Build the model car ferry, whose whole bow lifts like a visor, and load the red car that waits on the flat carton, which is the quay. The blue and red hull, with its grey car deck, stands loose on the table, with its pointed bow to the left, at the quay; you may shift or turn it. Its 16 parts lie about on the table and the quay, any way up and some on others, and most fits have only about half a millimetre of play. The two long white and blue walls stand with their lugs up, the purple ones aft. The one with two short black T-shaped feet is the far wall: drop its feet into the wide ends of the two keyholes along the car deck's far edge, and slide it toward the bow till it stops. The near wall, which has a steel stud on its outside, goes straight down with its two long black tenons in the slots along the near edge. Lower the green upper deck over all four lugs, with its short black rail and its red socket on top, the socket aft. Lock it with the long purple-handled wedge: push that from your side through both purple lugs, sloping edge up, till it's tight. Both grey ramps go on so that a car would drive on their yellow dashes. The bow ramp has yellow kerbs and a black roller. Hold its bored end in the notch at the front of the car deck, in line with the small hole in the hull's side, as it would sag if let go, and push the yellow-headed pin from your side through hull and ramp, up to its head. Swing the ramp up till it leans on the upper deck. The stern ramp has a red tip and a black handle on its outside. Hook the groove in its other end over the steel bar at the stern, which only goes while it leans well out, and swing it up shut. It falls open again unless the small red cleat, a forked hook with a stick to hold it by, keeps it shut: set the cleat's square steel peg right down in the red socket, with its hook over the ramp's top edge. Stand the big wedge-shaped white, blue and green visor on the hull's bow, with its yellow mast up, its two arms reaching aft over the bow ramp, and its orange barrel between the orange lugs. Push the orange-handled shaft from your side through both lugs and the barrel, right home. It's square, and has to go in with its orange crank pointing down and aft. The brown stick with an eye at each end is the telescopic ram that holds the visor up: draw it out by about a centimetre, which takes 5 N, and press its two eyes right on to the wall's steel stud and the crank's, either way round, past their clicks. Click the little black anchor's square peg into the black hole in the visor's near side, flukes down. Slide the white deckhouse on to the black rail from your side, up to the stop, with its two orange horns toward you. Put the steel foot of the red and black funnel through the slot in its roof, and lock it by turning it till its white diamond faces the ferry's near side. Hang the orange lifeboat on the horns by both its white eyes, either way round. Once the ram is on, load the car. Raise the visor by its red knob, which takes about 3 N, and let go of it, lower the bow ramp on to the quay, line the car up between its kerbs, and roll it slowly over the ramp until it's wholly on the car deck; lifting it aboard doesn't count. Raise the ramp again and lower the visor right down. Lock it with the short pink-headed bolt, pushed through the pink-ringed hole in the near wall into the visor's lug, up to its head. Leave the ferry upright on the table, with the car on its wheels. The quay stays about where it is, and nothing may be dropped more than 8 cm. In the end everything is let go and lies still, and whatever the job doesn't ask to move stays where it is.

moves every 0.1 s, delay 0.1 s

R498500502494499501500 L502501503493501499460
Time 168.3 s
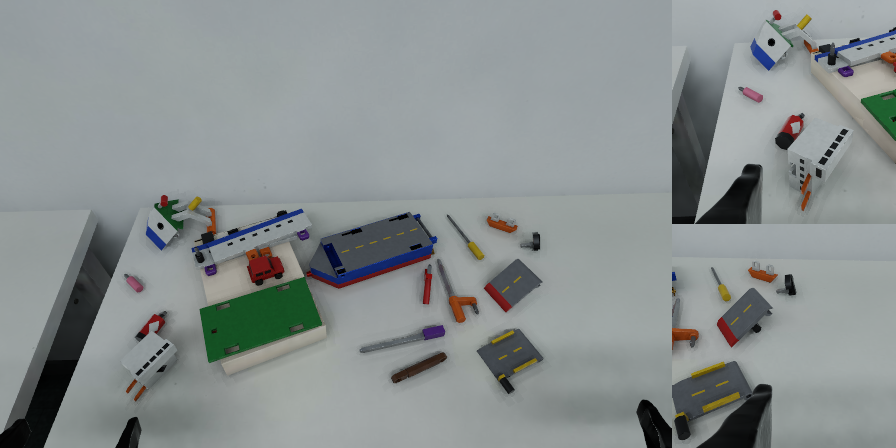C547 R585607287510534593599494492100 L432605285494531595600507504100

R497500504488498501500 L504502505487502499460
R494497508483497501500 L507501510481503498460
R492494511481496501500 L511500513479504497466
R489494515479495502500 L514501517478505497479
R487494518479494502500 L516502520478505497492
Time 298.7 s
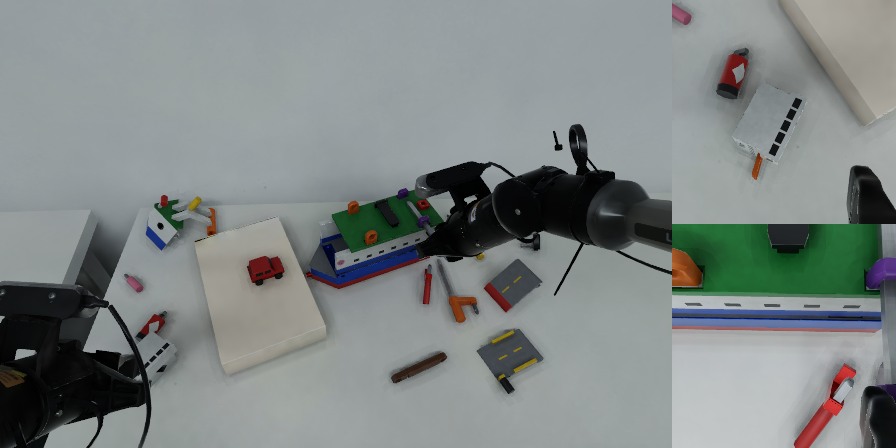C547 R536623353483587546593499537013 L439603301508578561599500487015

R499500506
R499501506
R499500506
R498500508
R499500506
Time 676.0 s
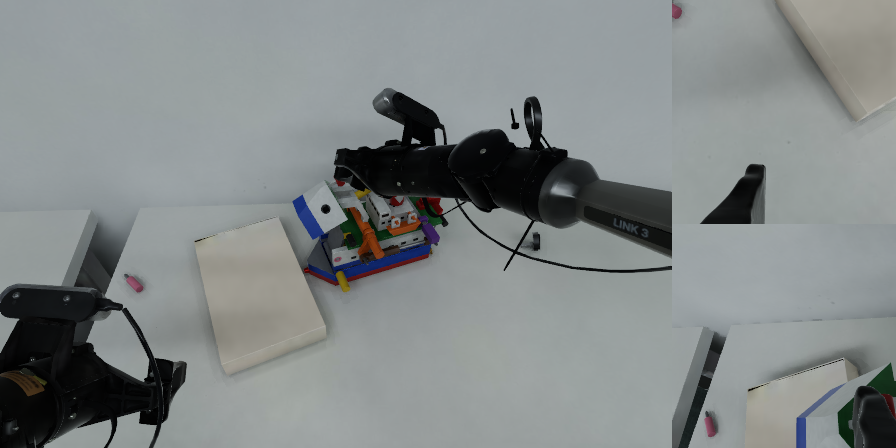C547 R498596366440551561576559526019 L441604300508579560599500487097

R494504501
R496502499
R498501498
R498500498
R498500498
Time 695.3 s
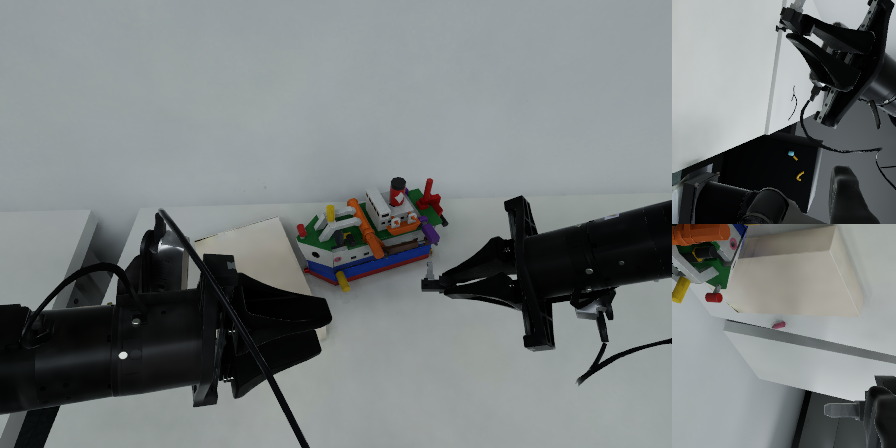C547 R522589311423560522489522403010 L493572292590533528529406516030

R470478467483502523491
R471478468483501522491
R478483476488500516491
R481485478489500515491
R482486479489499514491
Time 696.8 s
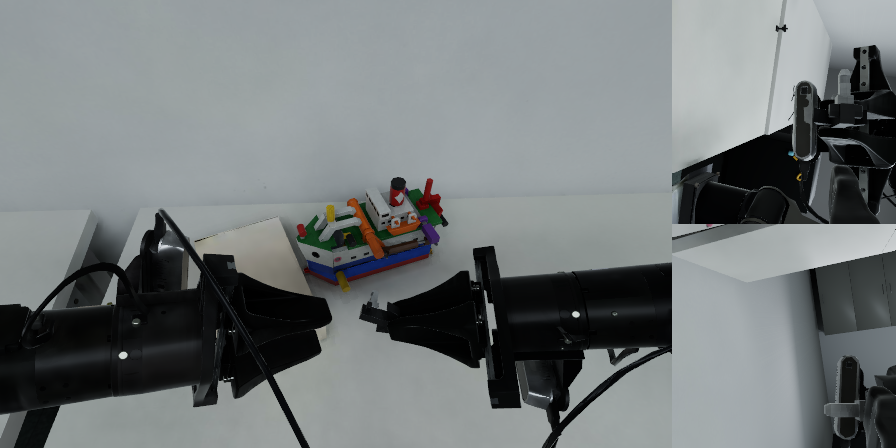C547 R507578295405530513482484403010 L493572292590533528529406516030

R495494491497498504491
R496495492497498504491
R497495493498498503491
R497495493498498503491
R497496493498498503491
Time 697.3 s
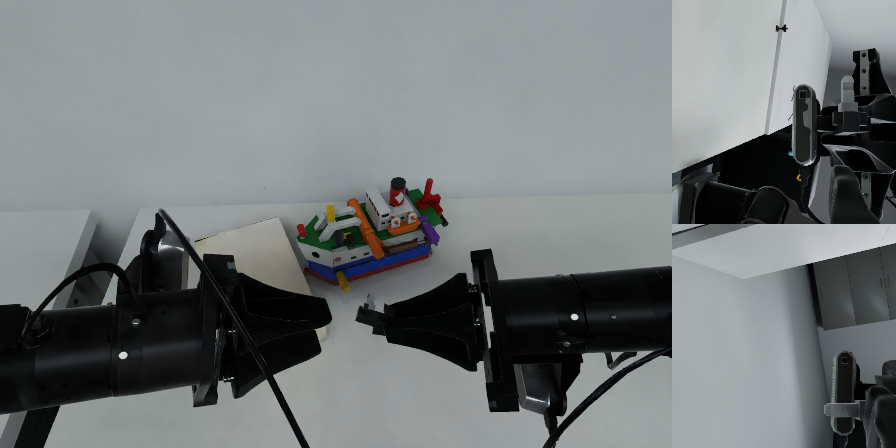C547 R506577294405529512483482403010 L493572292590533528529406516030

R498496494498498503491
R498497496
R499499498
hold
hold
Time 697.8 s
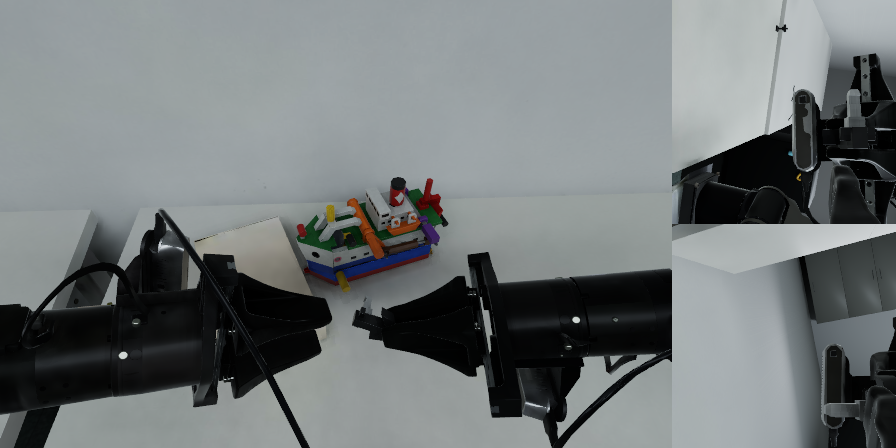C547 R505576293404526510485480403010 L493572292590533528529406516030

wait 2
L507503502
L512505504
L512505506499500500500
L511505506
L510503505
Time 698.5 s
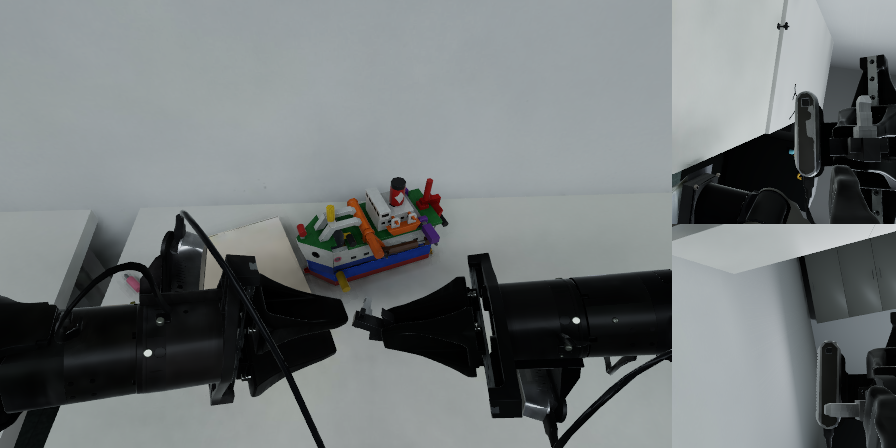C547 R505576293404526510485480403010 L496574293590533527530406516030

L510501504
L506500504
L506499504
L506499504
L508499504
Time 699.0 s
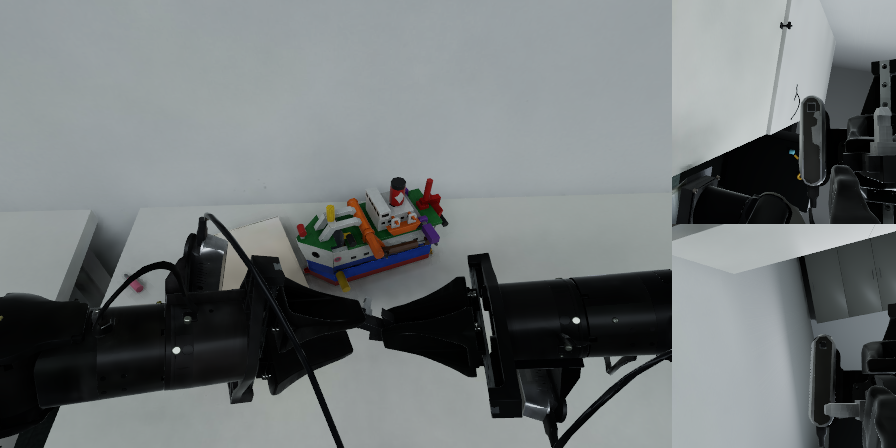C547 R505576293404526510485480403010 L499576294590534526530406517030

L507499504
L505497504
L503496503
L501496502
L501496502
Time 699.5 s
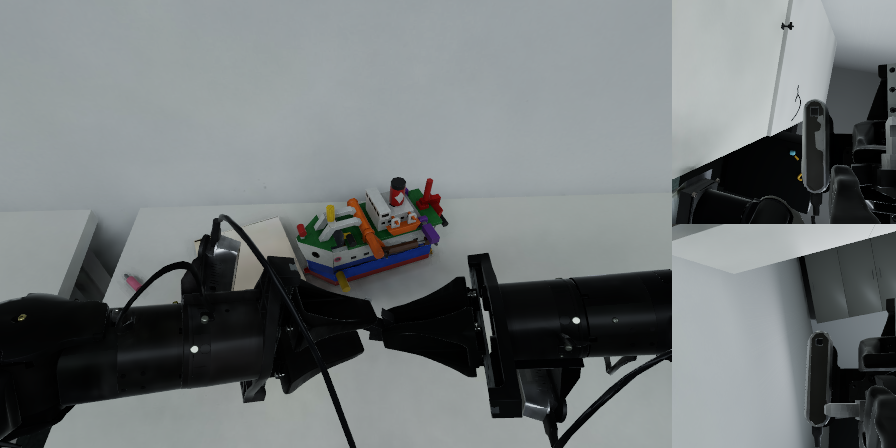C547 R505576293404526510485480403010 L501577295590534527530406518030

L500496502
L500496502
L500496502
L500497501
hold
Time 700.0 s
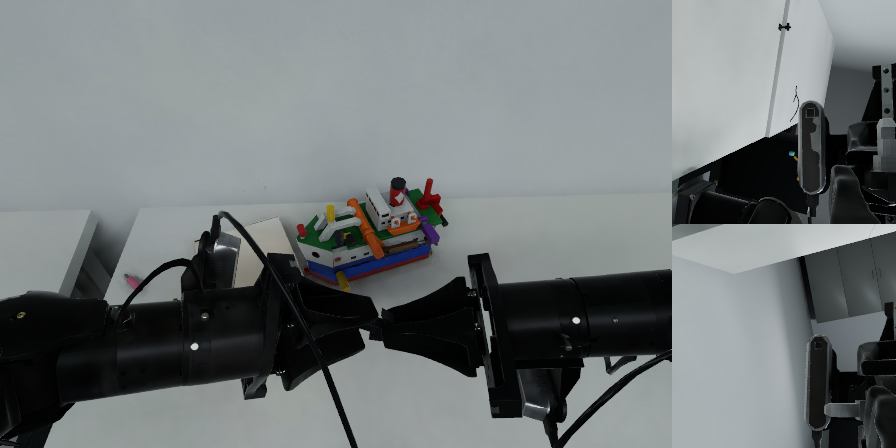C547 R505576293404526510485480403010 L501576295590533527530406517030

hold
hold
L500500500500500500470
L500500500500500500470
L500500500500500500483
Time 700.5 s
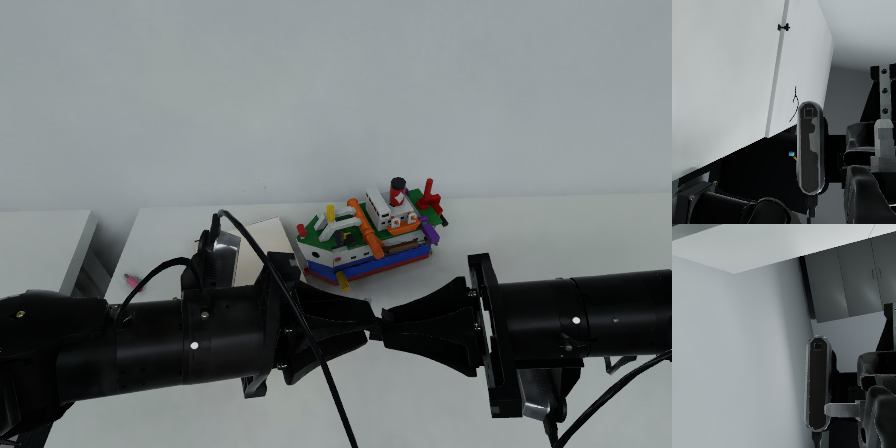C547 R505576293404526510485480403010 L501576295590533527530406516017

L500500500500500500484
L500500500500500500484
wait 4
R500500500500500500514
R500500500500500500513
R500500500500500500509
hold
hold
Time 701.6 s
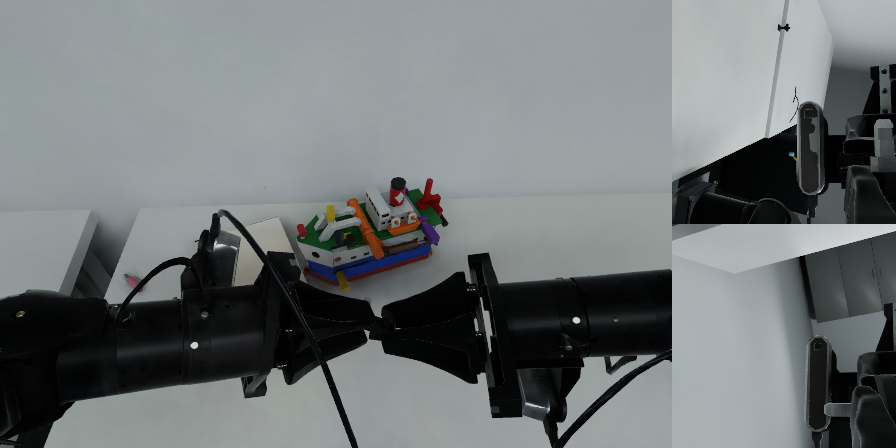C547 R505576293404526510485480403021 L501576295590533527530406516017

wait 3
R512498499501500499500
R525496499502501498500
R532498499508501494500 L496510509503502506490
R534501498513500491500 L493520519506503513490
R528506499517500488500 L490529526509505518490
R524509500520499486500 L489533527510506521490
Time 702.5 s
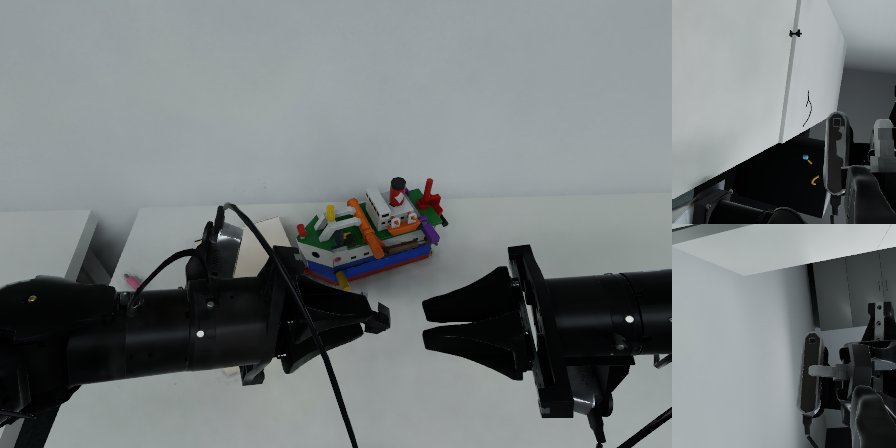C547 R516576293406531514483491402021 L500580300587541527539409512017

R520510501521499485500 L488534527510506522490
R520510503521500484500 L488534528510506522490
R520511505521500484500 L487535529510506522490
R521511507522500484500 L487535530511506522490
R521511507522499483500 L487534530511506523490
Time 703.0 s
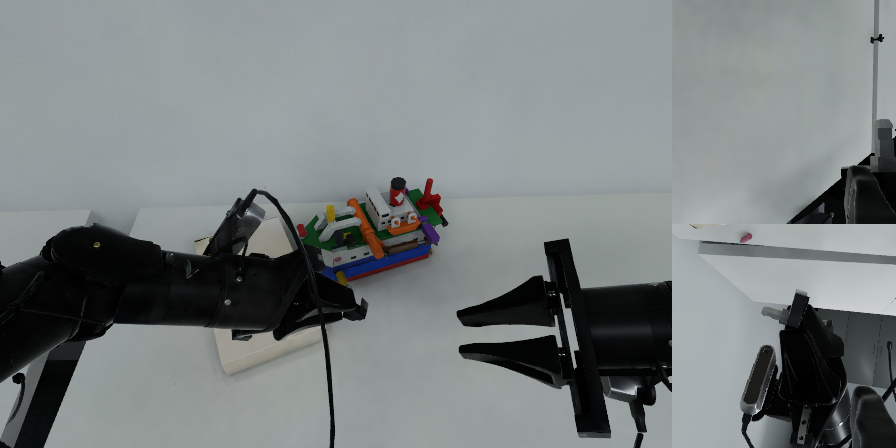C547 R523579292412544520488521403021 L496593311575561525564423496017

R522510507521499483500 L487534531511505523490
R522510507521499482500 L486533531511505523490
R522510508521499482500 L487533530510505522490
R522510508521498482500 L487533530510505522490
R523510508520498482500 L488533531510505522490
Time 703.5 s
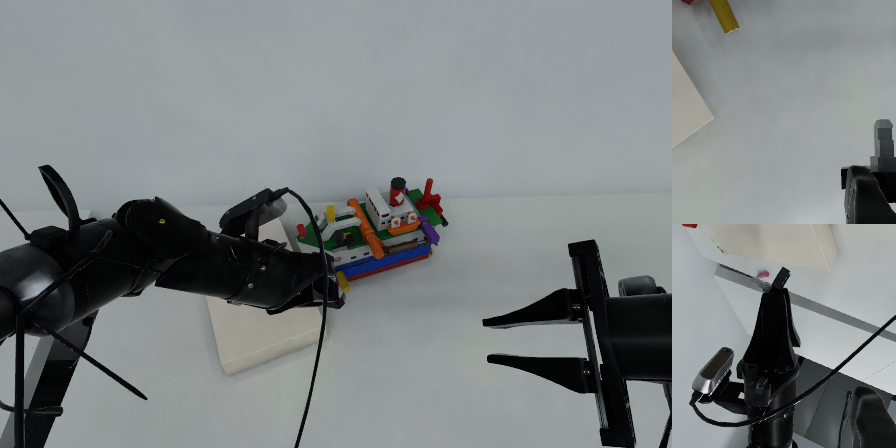C547 R530584293422555529500546411021 L491606323556577530583447481017

R524509508520497481500 L488532531511505522490
R524509508520497481500 L488531531511505522490
R524509509519496481500 L487530532511505521490
R524509509519496480500 L487530532511505521490
R524509509519495480500 L488529532511505521490
